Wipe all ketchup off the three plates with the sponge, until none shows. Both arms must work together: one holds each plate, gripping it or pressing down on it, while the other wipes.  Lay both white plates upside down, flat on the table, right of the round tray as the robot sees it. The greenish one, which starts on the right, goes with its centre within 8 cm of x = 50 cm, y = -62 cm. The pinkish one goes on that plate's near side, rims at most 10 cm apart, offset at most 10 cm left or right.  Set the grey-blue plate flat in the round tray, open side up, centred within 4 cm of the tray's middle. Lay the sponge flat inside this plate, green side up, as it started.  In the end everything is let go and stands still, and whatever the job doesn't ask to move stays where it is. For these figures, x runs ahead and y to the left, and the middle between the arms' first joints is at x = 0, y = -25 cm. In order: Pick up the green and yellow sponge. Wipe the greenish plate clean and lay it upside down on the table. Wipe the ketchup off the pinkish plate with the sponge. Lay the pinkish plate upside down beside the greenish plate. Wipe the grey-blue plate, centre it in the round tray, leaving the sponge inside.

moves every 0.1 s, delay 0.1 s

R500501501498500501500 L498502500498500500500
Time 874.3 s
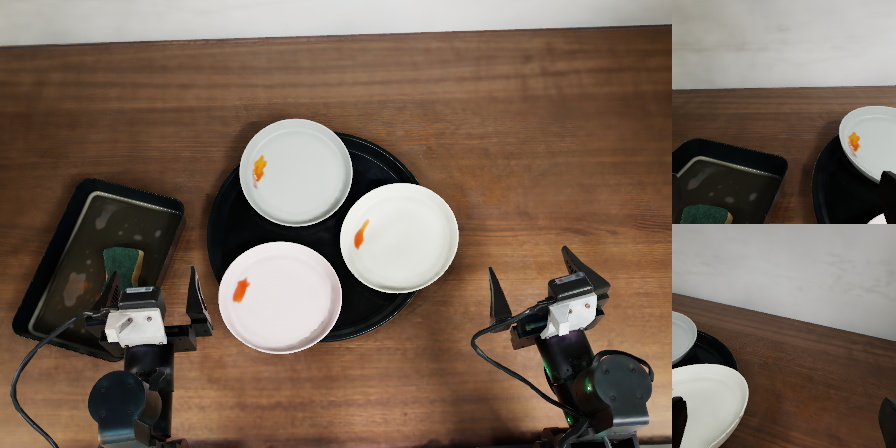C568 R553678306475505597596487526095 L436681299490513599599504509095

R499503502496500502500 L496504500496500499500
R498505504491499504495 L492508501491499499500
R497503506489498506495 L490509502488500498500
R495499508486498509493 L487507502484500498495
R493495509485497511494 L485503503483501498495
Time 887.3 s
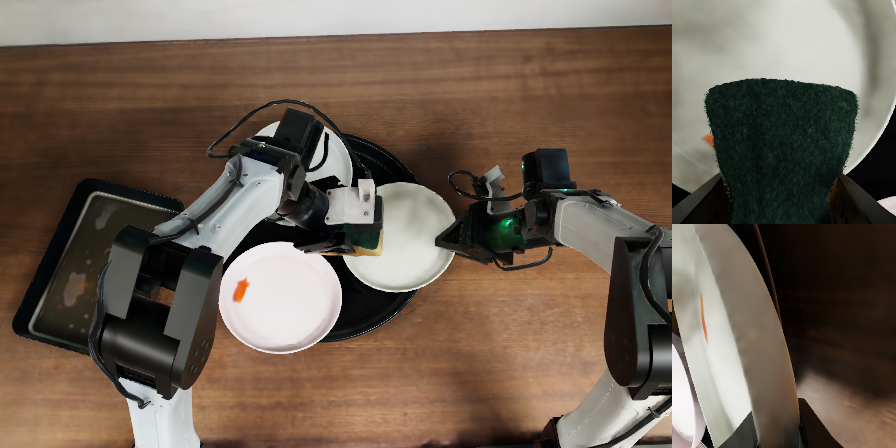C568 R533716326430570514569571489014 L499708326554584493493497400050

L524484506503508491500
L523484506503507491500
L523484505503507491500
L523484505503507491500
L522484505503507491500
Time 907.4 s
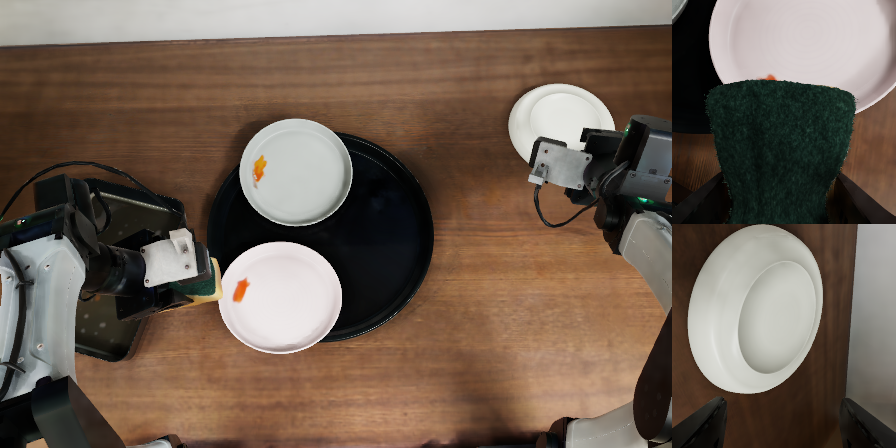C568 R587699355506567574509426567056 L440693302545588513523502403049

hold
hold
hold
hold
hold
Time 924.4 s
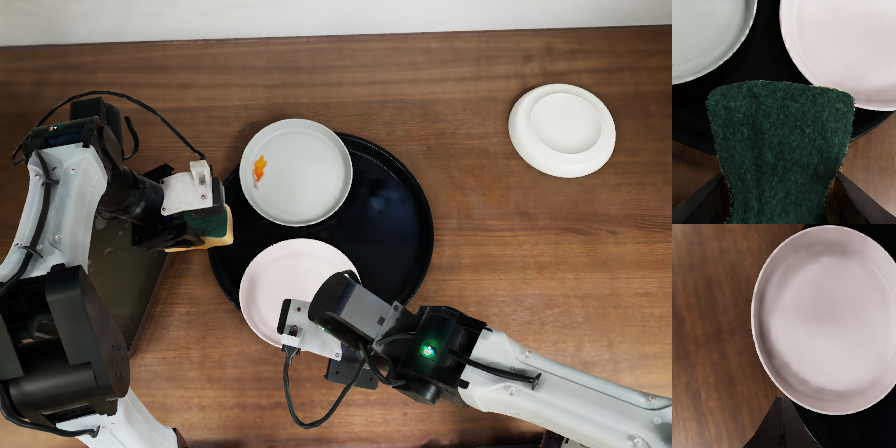C568 R493691284451584524526487596000 L441693325544589505517497401049

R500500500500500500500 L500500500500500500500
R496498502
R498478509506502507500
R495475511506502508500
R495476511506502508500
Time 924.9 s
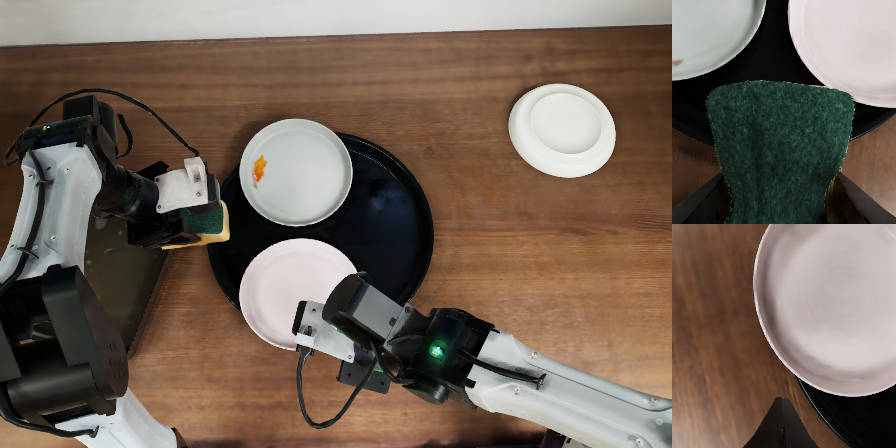C568 R494697281456588519523491597000 L441693325544589505517497402049

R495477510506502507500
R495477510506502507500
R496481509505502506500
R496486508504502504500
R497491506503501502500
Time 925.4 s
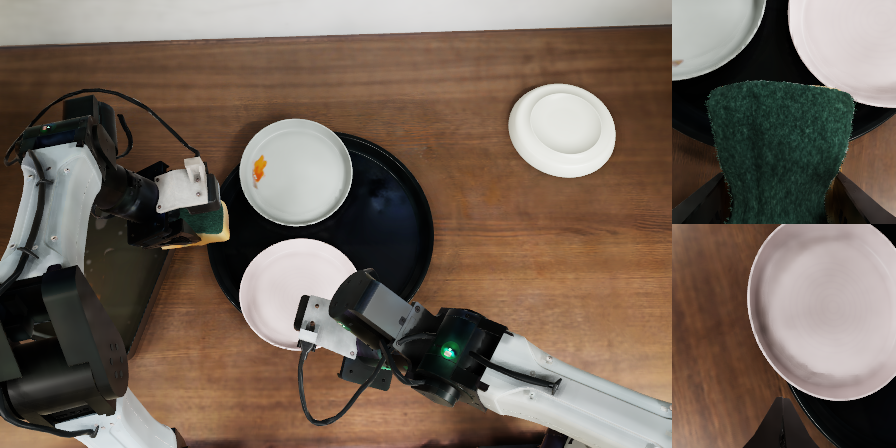C568 R493693283451585522525489596000 L441693325544589505517497402049

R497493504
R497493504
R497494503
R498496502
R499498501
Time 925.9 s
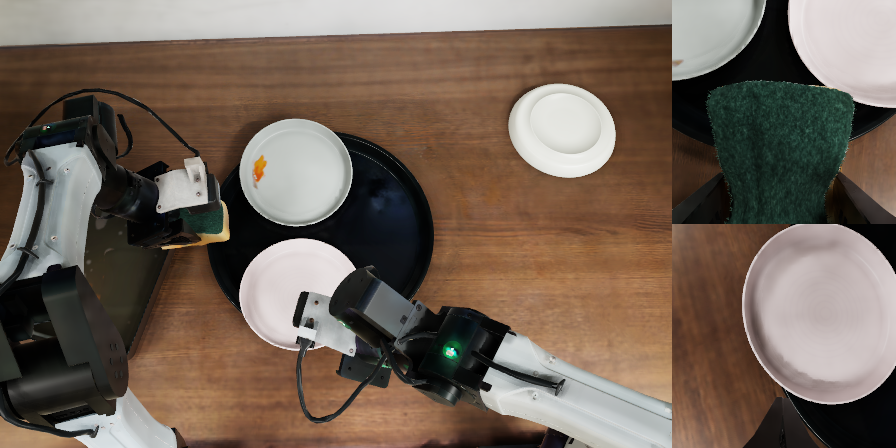C568 R493692284451584524526488596000 L441693325544589505517497402049

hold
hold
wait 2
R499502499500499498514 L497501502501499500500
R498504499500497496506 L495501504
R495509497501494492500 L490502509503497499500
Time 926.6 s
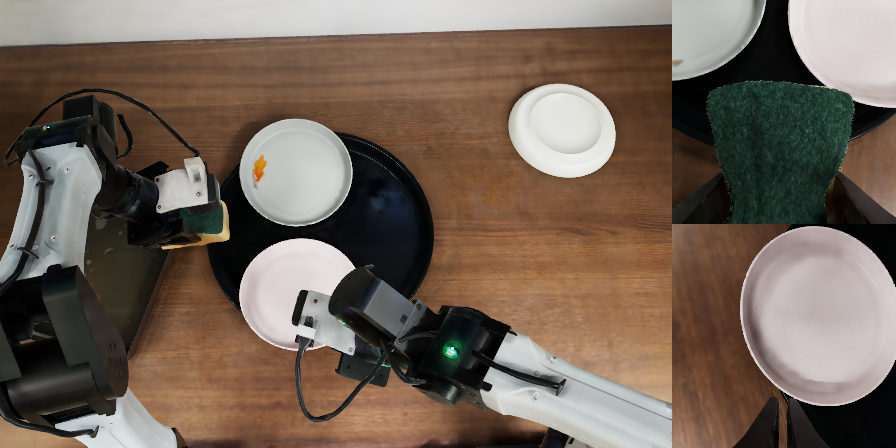C568 R492690285450583525526487596007 L441693325544589505517497402049

R494518495501491486500 L484502514504495499500
R492527493502487481517 L483502514504494498500
R490529491503484478517 L486503513503495498500
R493522493503488484508 L492503511502497498500
R494520494503488485511 L495503508
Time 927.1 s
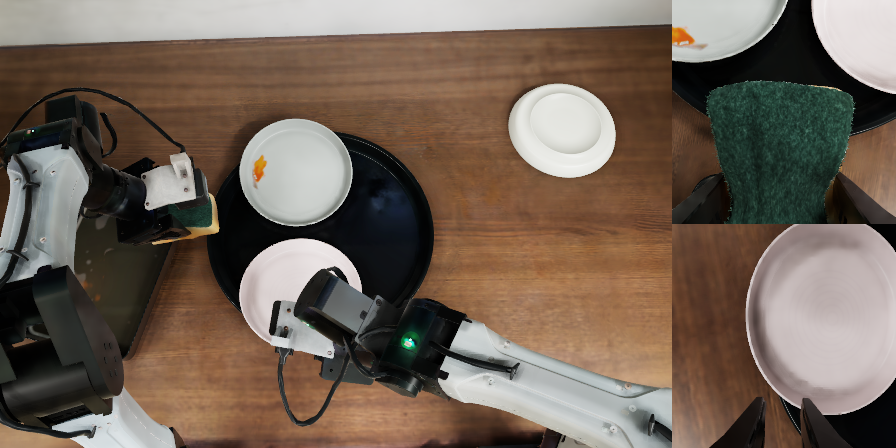C568 R488696283463590521511481598019 L437693327544589511522502403049

R495519494503489485511 L496503508
R494521493502488484505 L496503508
R498519494501491487500 L496503508
R498517495501492489507 L496503507
R498516494501492489507 L497503505
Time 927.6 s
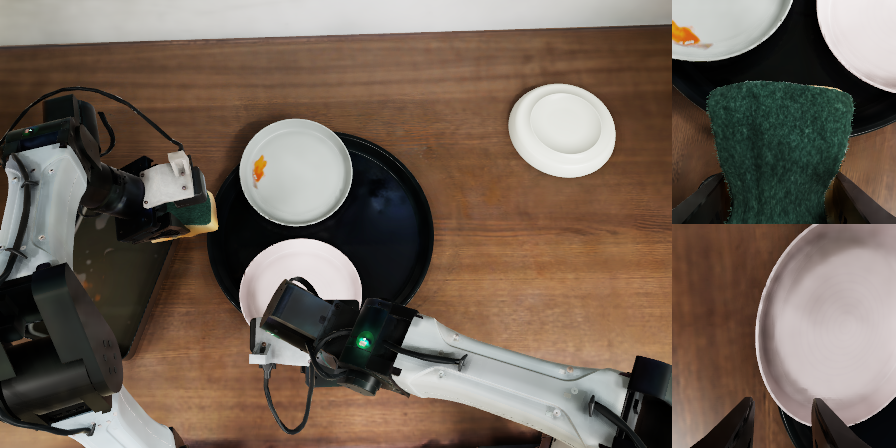C568 R486699283473594522498477597033 L436694328545589512523501403049

R498517492501492488500 L498501503
R499518492501492488500 L499500502
R499517493501493489500
R499516494500493490500
R501514494500495492500
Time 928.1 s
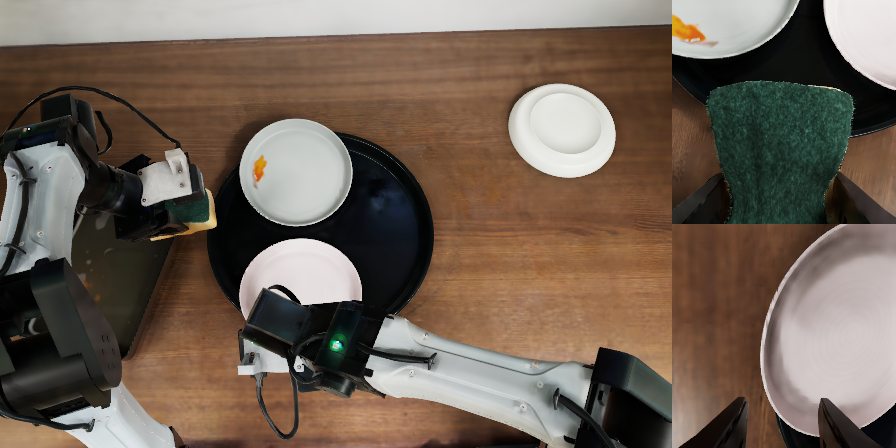C568 R484702282480595522489476596036 L436694329545588512523502403049

R502512494500496493500
R503512494499497494500
R503512494499497495500
R503512494498497495500
R503512493498497495500
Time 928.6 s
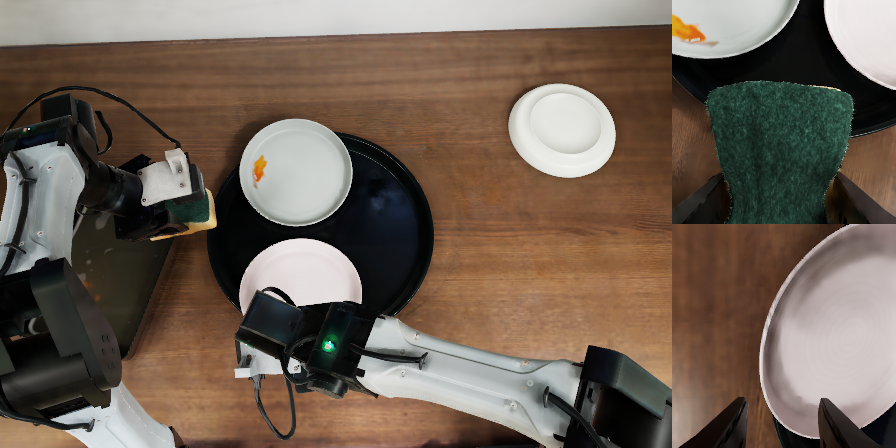C568 R484703282481596522487475596036 L436694329545588512523502403049

R503511494499498495500
R502506496499499497500
R502503498
hold
hold
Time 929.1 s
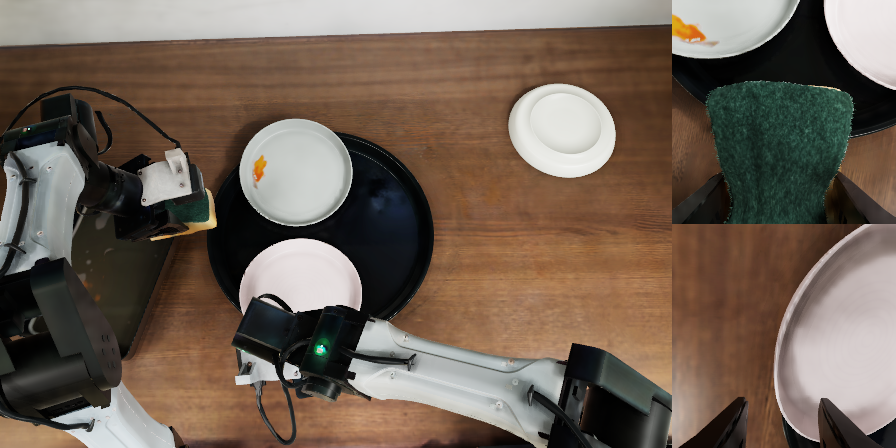C568 R485705281485597521484477596036 L436694329545588512523502403049

hold
R500506502
R500512504499500500500
R499517505
R501519505
R505520504497500498500
R508519504497501497500
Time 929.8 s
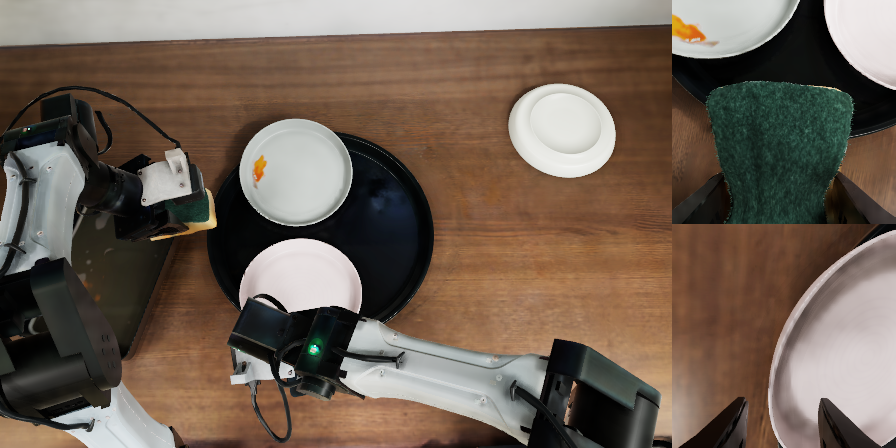C568 R482709282484596521483476596036 L436694329545588512523502403049

R507517504497501498500
R506515502
R506515501
R506515501
R507516501
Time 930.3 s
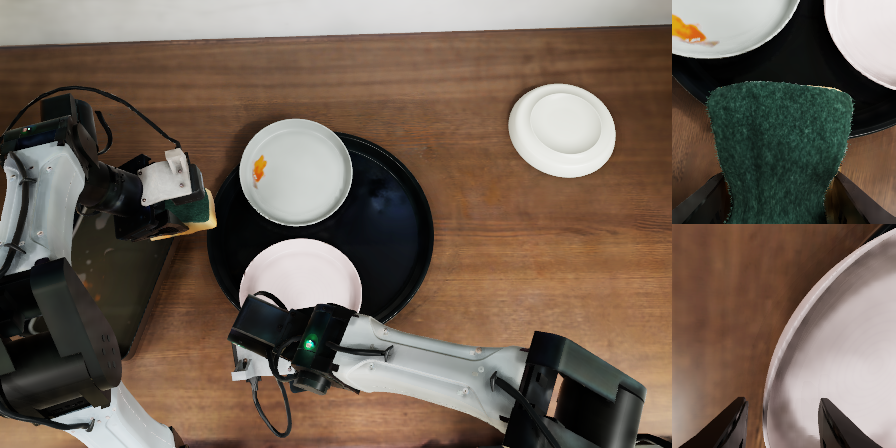C568 R482713284485597521483476596036 L436694329545588512523502403049

R507513501
R508510500
R507508500
R507507499
R506507499
R507507499
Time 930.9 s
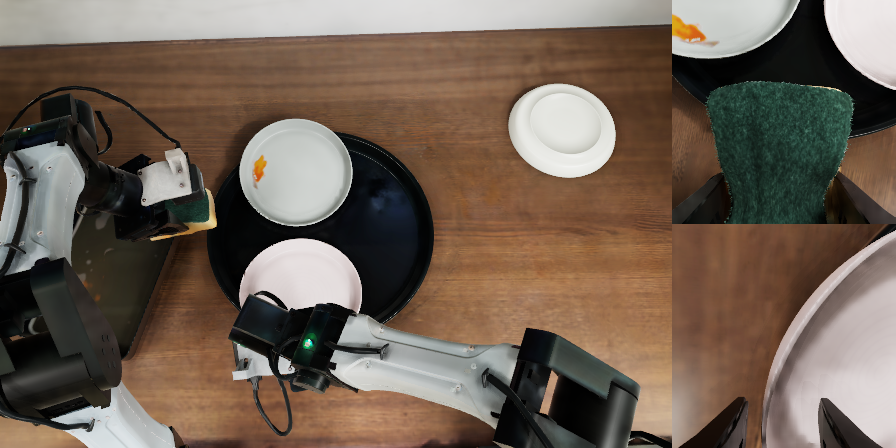C568 R483714284485597521483477596036 L436694329545588512523502403049

R505506500
R503503500
hold
hold
hold
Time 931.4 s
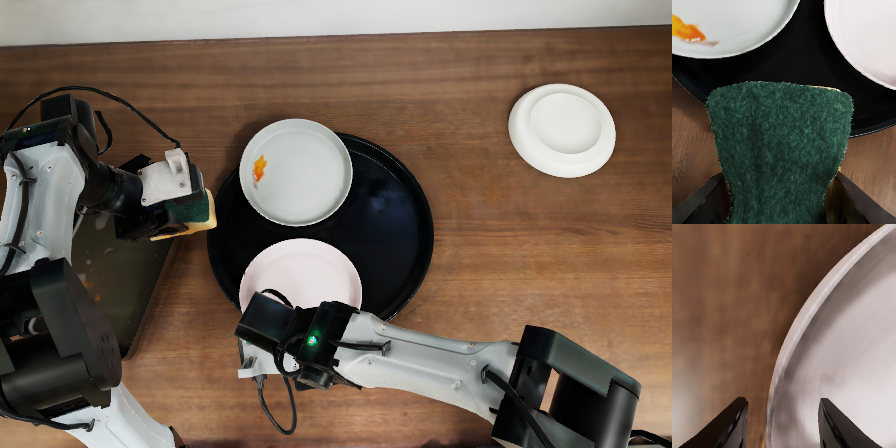C568 R484716284486597519484479596036 L436694329545588512523502403049

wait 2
R500501498501500500495
R501501495501500500495
R501501495501500500493
R500499496501500500493
R498497497501500501493
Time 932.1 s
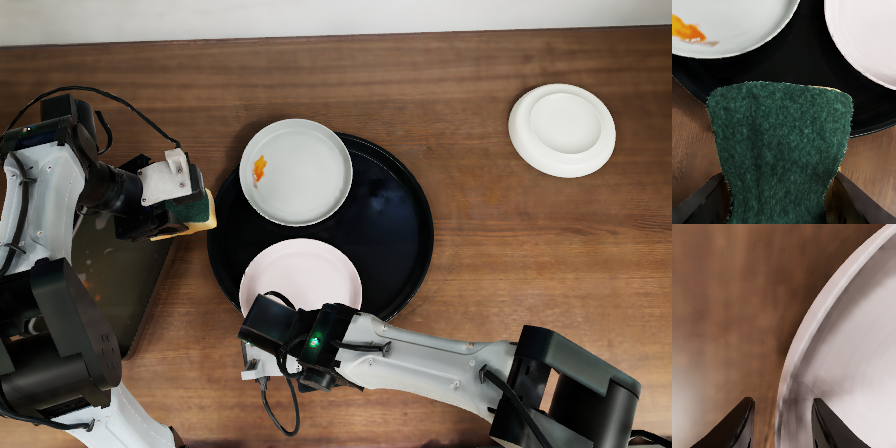C568 R485717283486597518483479596026 L436694329545588512523502403048

R498496497501500501493
R498496497501500501493
R497496497501500501493
R497496497501500501493
R498496498501501501493
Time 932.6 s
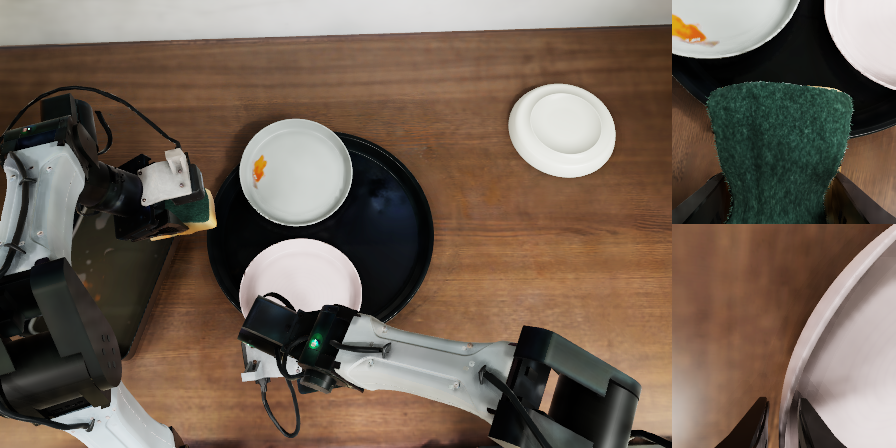C568 R485717283487597519483479596013 L436694329545588512523502403048

R498496498500500501495
R498497497499500501495
R498497498499500501495
R499498498499500501495
R499499498498500501495
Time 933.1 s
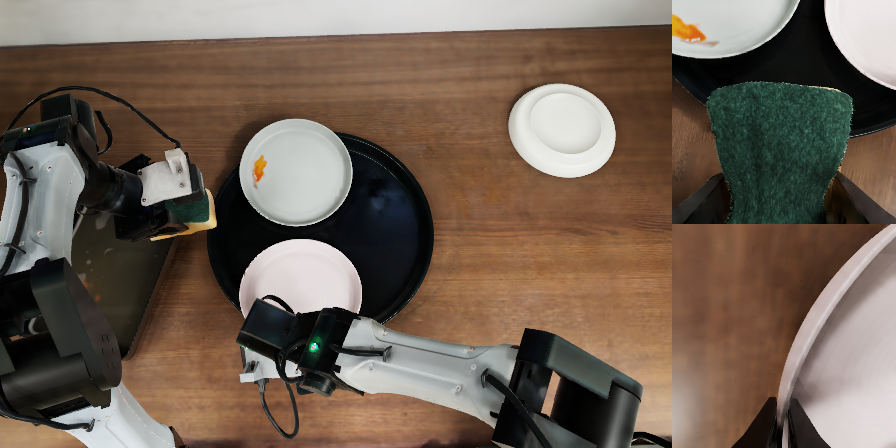C568 R484716283486597521484477596006 L436694329545588512523502403048

R500502498498500500495
R500502498498500500506
R499502498
R499502498
R499502498
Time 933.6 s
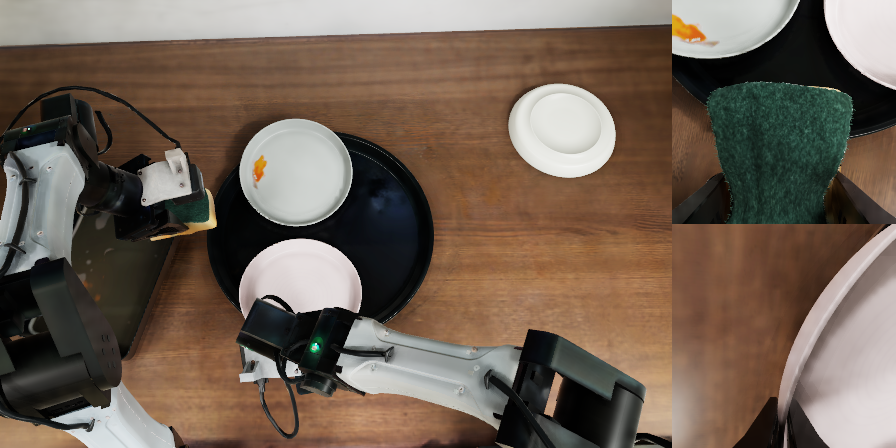C568 R484716283485597521484477596006 L436694329545588512523502403048

R499502498
R499502498
R499502498
R499502498
R499502498
R499502498
R500502499
R500502499
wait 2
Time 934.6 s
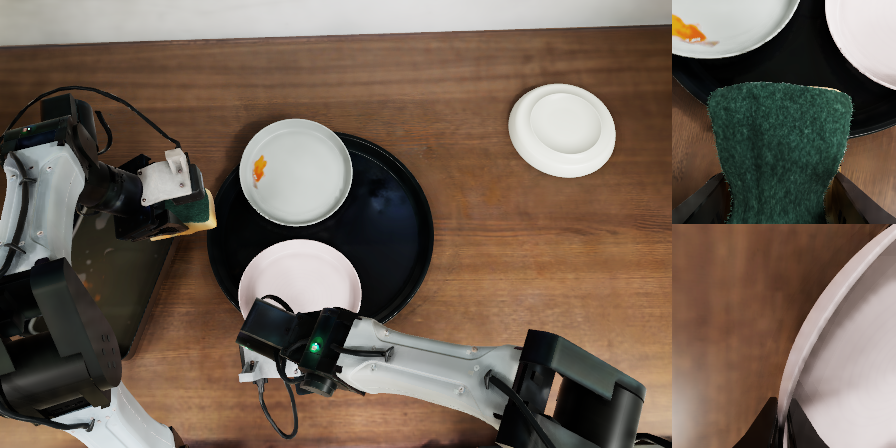C568 R484716283485597520484477596006 L436694329545588512523502403048

hold
R501496499
R501490498
R501477497
R501465496
R499463498503500502500
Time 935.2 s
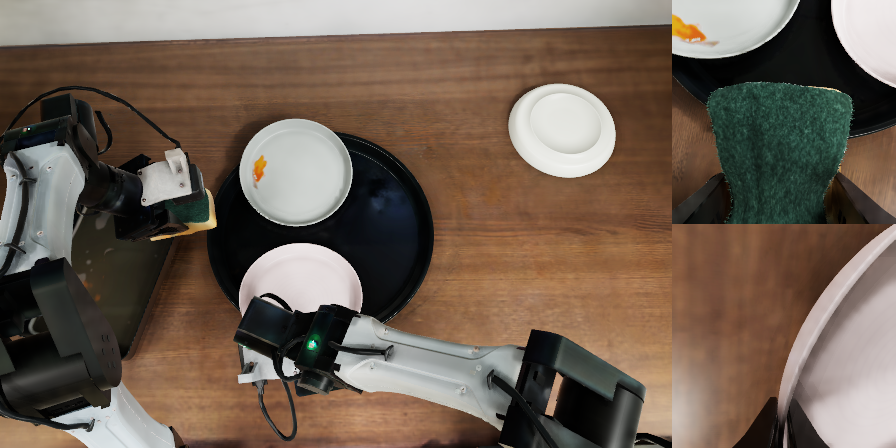C568 R486713280489598515483483597006 L436694329545588512523502403048

R496463502506501504500
R494469508508501505500
R494474511510501505500
R495477513511501504500
R496478513511501503500
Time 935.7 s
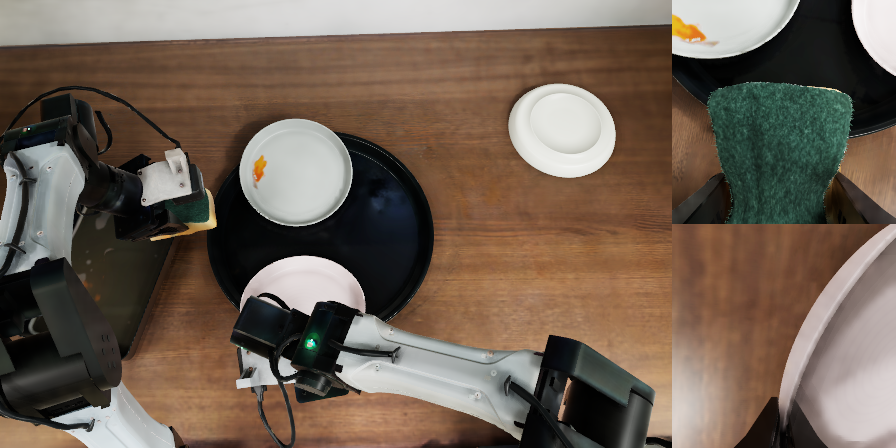C568 R485709277488599510483488598005 L436694329545588512523502403048

R496478513511501504500
R496478514511501504500
R498480515511501503500
R499486514510501501500
R501493512508501499500
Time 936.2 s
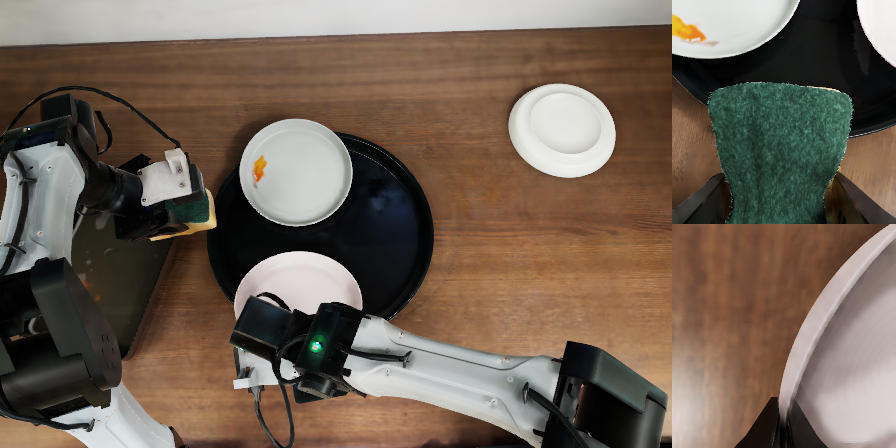C568 R484704278484598514484483597005 L436694329545588512523502403048

R503498509506501498500
R502499506504501499500
R501499504
hold
hold
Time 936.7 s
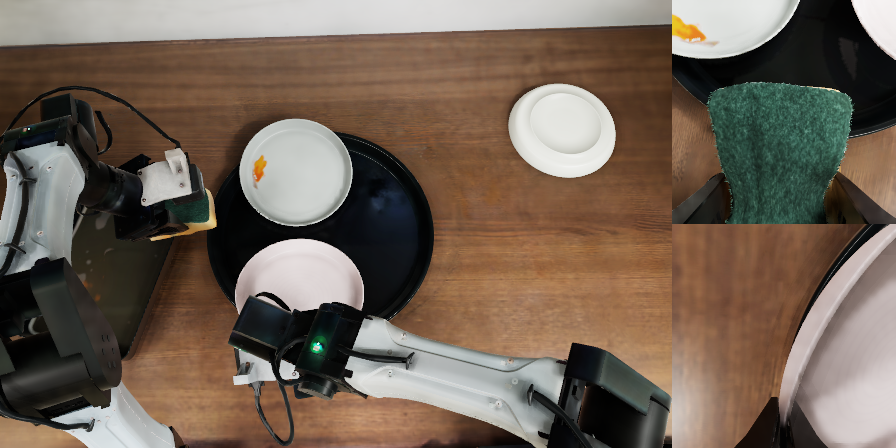C568 R485704281486597520484478596005 L436694329545588512523502403048

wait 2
R501498500499501502500
R502495500499502504500
R505490501498506508500
R510488502497509510500
R518488502496512513500
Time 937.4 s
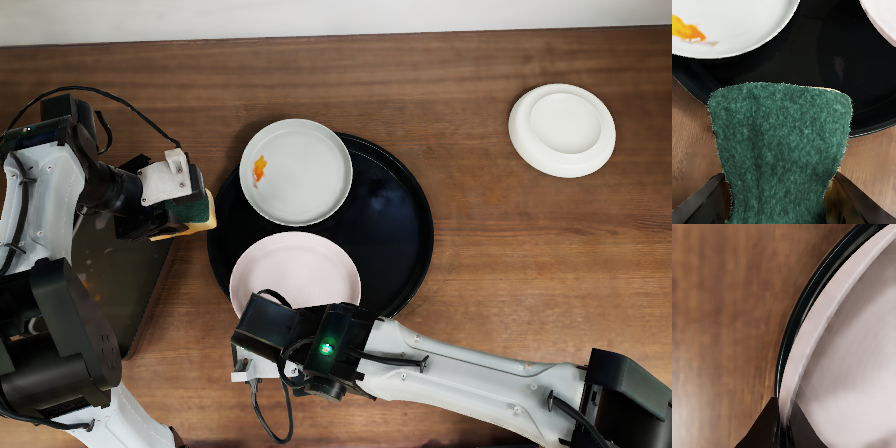C568 R483698281477595523489475596005 L436694329545588512523502403048

R522488503495515515500
R526488504494516516500
R527489505493517517500
R531492506492517517500
R533495506492516517500
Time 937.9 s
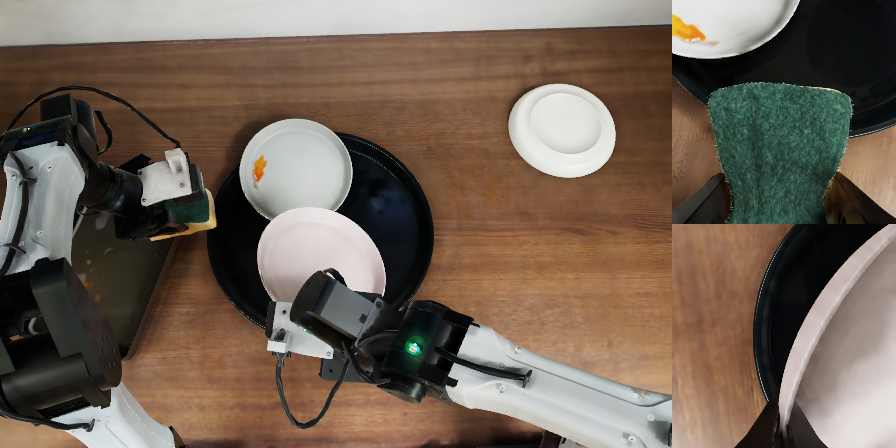C568 R492687286458586529517476596005 L436694329545588512523502403048

R535497507492515518500
R536500507492514518500
R537502508491514518500
R537504507491513518500
R524508502492507512500
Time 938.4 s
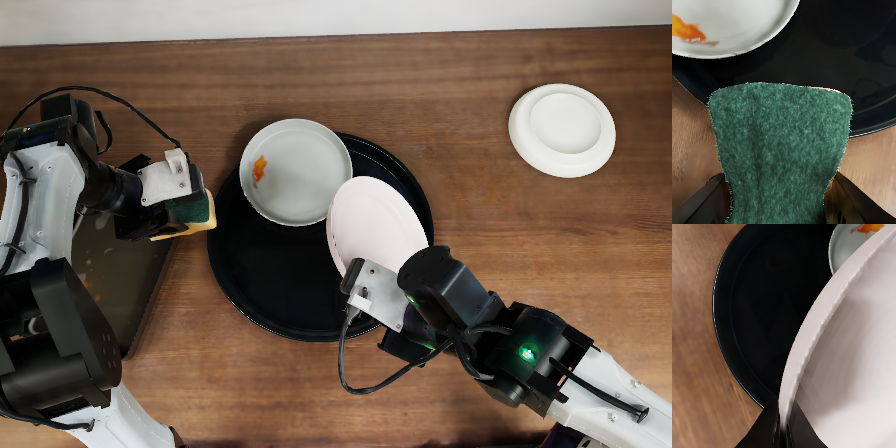C568 R507680293443572540545486588005 L436694329545588512523502403048

R523508501492506512500
R526507504492507514500
R523508502493506512500
R522504502493505514500
R525504504493505516500
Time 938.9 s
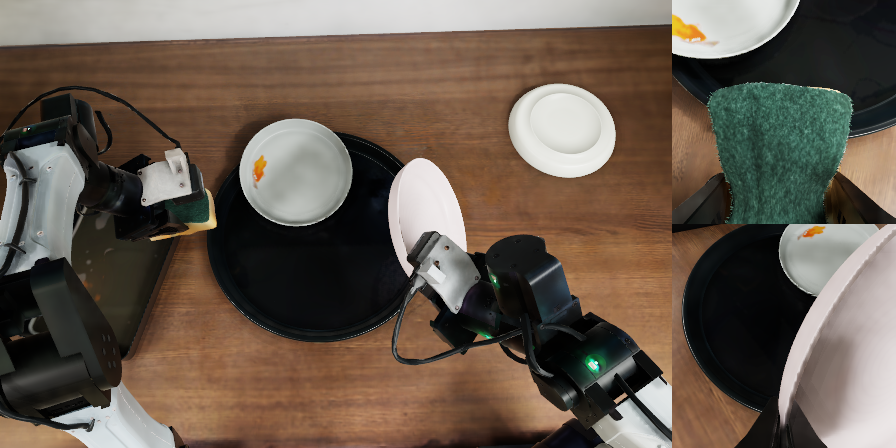C568 R519676298438562548559497581005 L436694329545588512523502403048

R521506503493504514500
R519504502494503516500
R522502503494504518500
R519504502494503515500
R518502502495502516500
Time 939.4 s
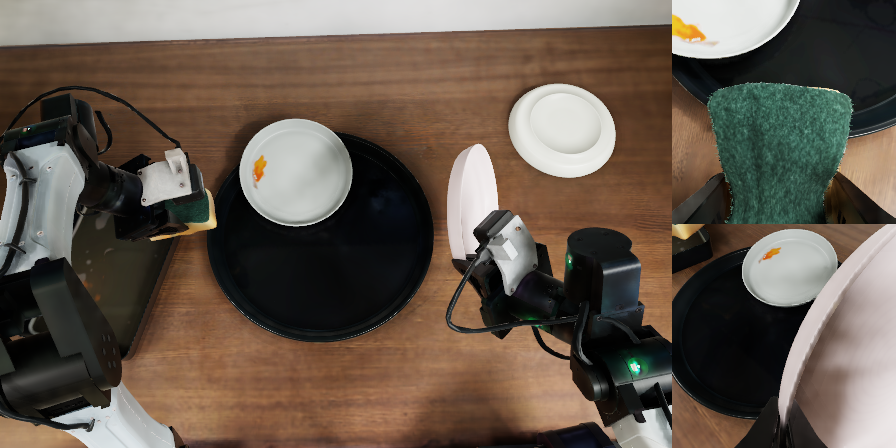C568 R533673304436551558571511569005 L436694329545588512523502403048

R521500504495503519500
R517503503495503516500
R517502503495502518500
R522503506494504521500
R519505505494503518500
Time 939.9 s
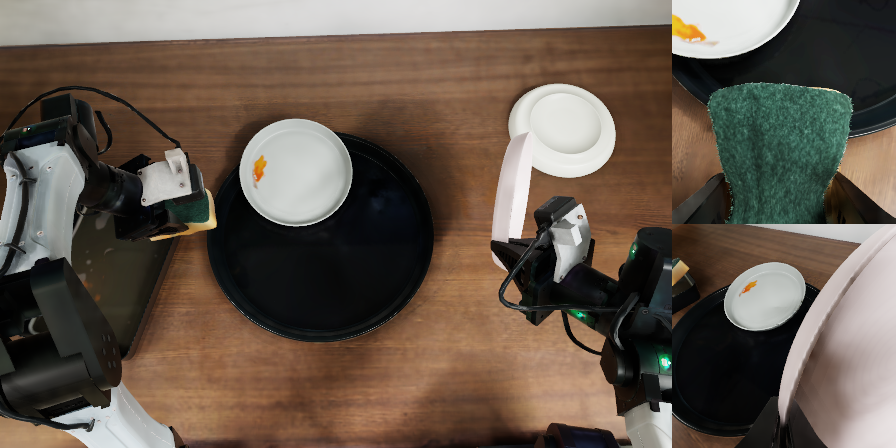C568 R545668309437539567577523559005 L436694329545588512523502403048

R519504504494503520500
R523502506495505522500
R519504504495504519500
R519506504493504521500
R524505507494506523500
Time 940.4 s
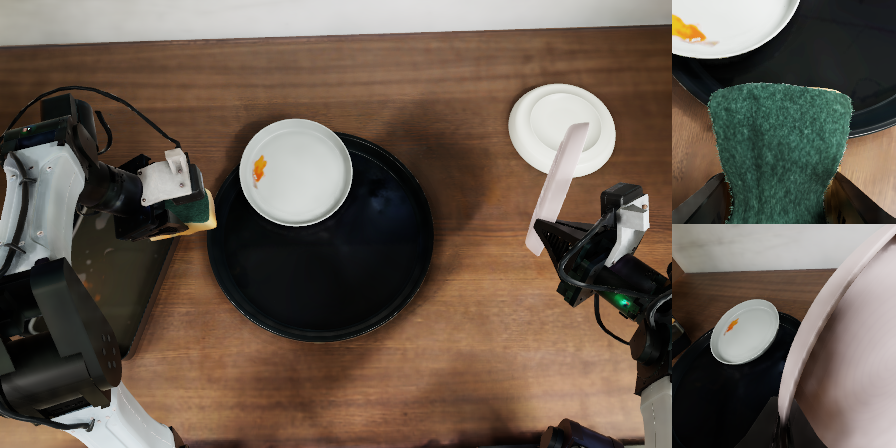C568 R556665314439528574578537550005 L436694329545588512523502403048

R520507505494505521500
R521510504492506523500
R525510506493507525500
R521512505492505523500 L500500500500500500506
R521516504490506526500
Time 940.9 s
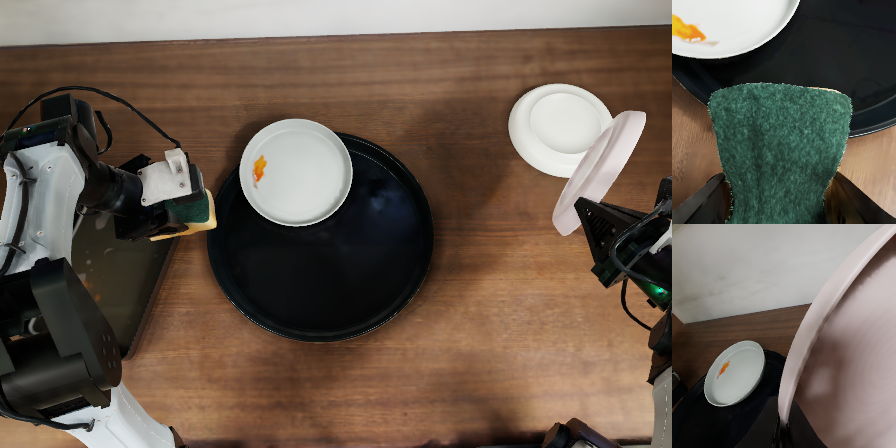C568 R569662320447515583577550540005 L436694329545588512523502403047

R526515506491508527500
R532517508490511530500
R532521509488512534500
R531524508488512536500
R532526508487513537500
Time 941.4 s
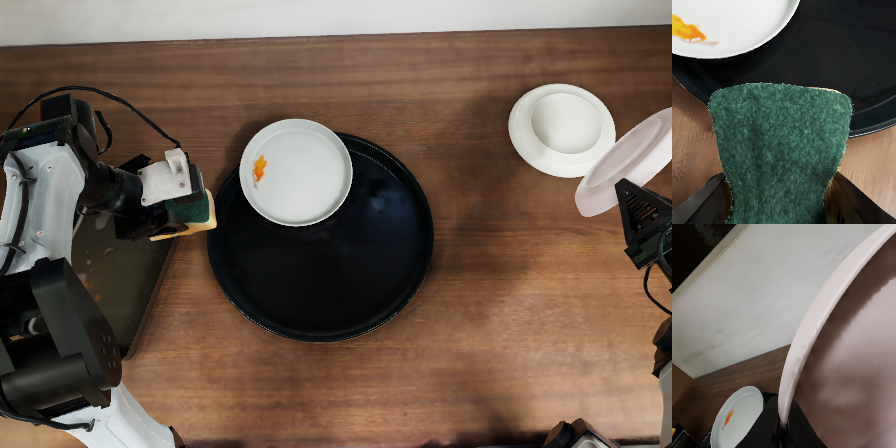C568 R582660325457500590569565533005 L436694329545588512523502403047

R533528509486515537500
R533528509487516536500
R534528509489517533500
R534529509490518533500
R534530508491519532500
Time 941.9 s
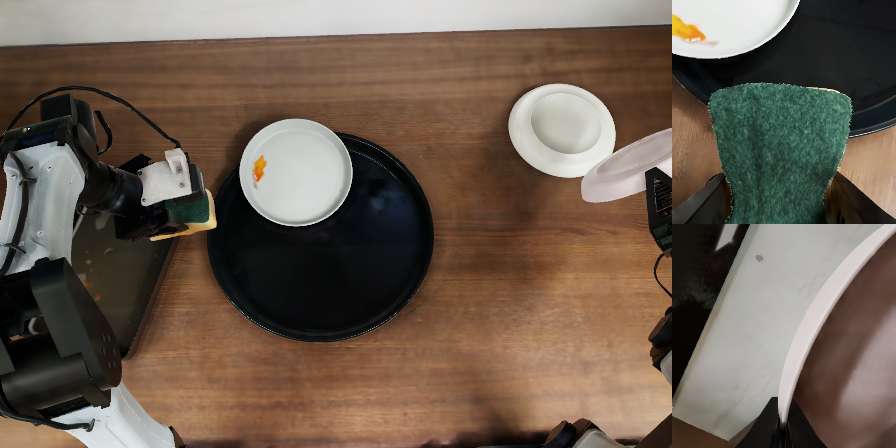C568 R594662330474494596546587518005 L436694329545588512523502403047

R533531507492519531500
R529532506492519530500
R526532505492519530500
R521532503493518527500
R517532502494517525500
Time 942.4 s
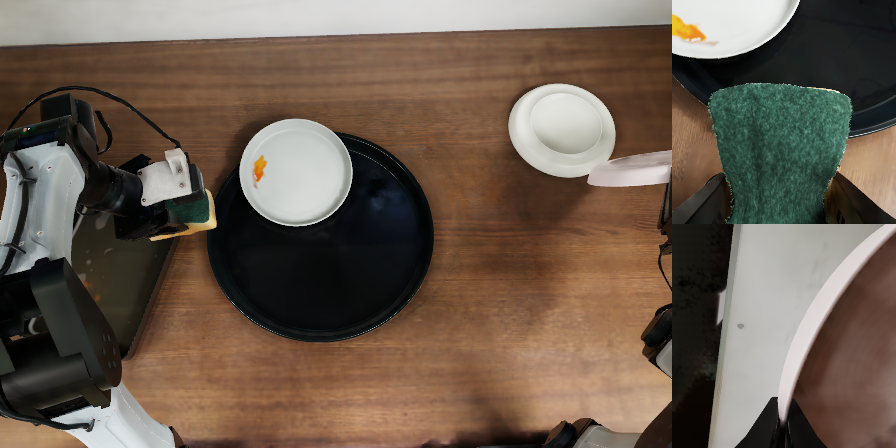C568 R605667334498493600519598507005 L436694329545588512523502403047

R513534501495514521500
R510534499495511517500
R507534498494508513500
R504532497494505509500
R501530497495503506500
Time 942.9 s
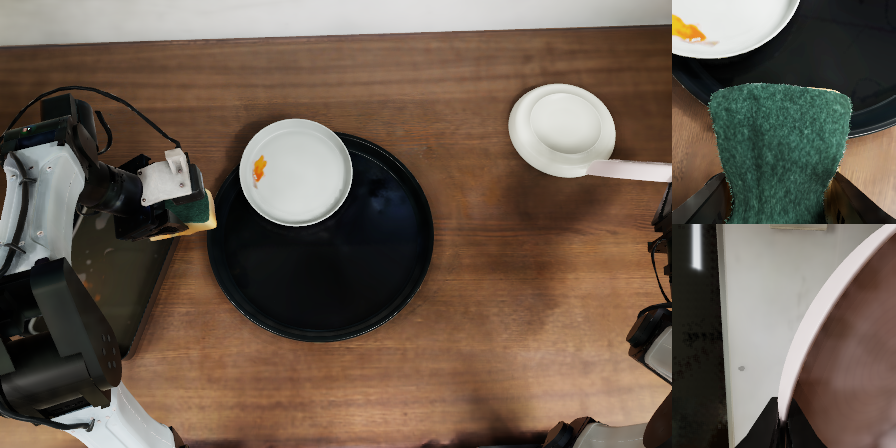C568 R609672335512495599503600505005 L436694329545588512523502403047

R499530497495501505500
R498529497495501505500
R497527496495500504500
R496527496494500504500
R496525496494500504500
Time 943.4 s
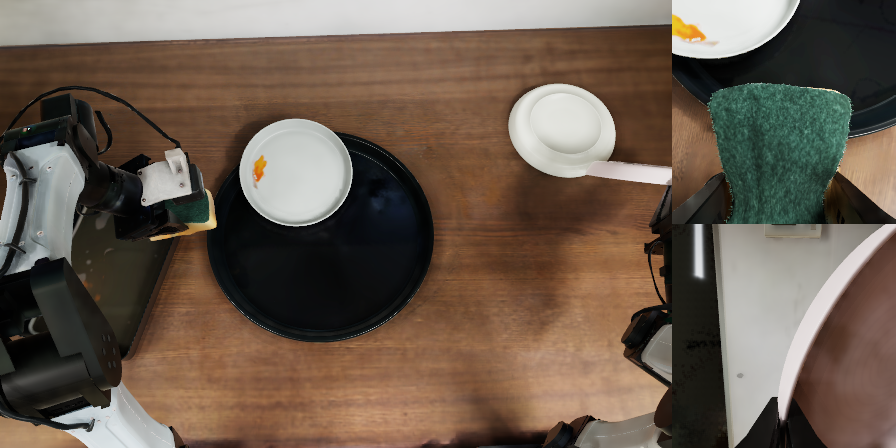C568 R610675335514494599502600505005 L436694329545588512523502403047

R496523496495500504500
R496522497495499503500
R496522497495499503500
R496522496495499503500
R496521496495499503500
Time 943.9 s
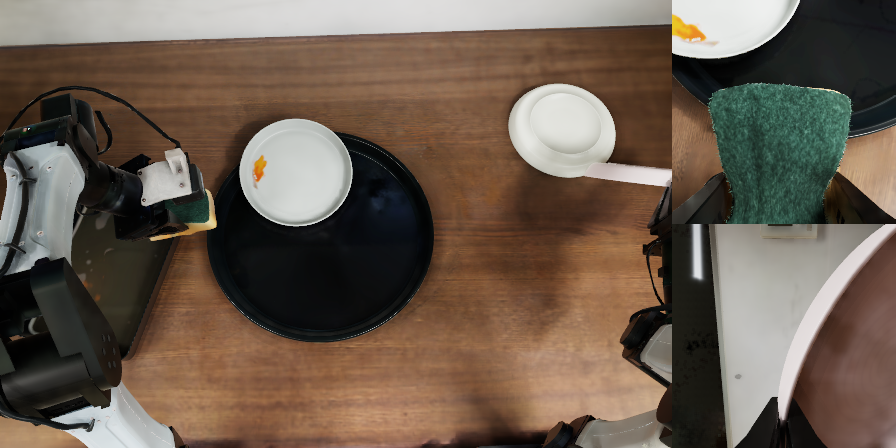C568 R610676335514495599501600505005 L436694329545588512523502403047

R496517497495499503500
R498509498
R499505499
R499503499
R499502500
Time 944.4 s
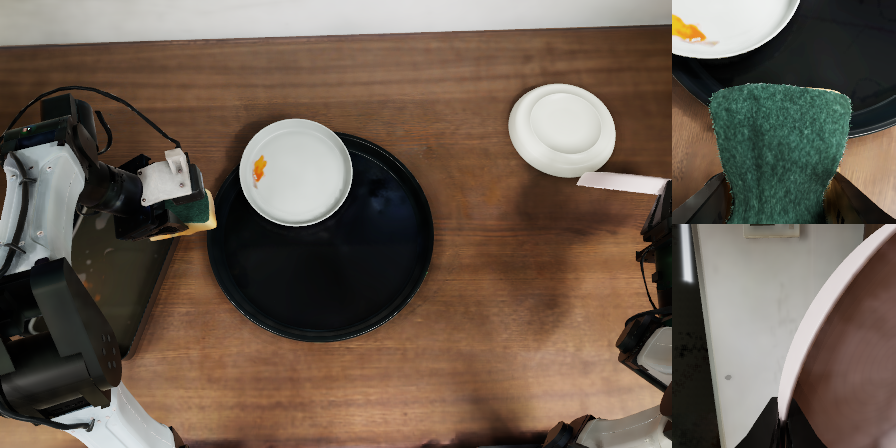C568 R609680334514499599498600501005 L436694329545588512523502403047

hold
hold
hold
hold
R500499499500500499514
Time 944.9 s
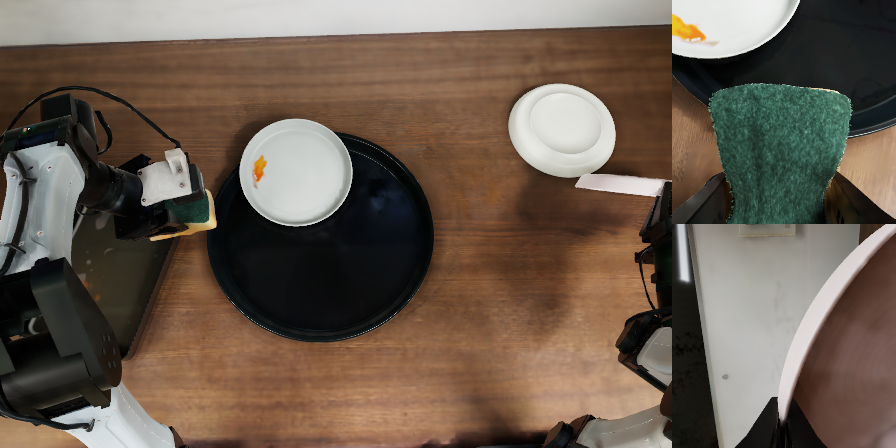C568 R609681334514500599498600500005 L436694329545588512523502403047

R500500499
R500501497499501500512
R500503495498502500500
R500507490492502501512
R500507485489502500510
